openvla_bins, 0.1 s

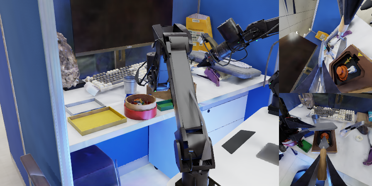R 254 -116 1111, -66 42 62, 54 -31 78, 17. L 139 -117 1135, 46 -35 82, 48 87 10, 6. Camera 450, 0 -93 -36

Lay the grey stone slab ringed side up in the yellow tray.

128 128 128 128 128 128 0 122 126 122 126 128 113 0
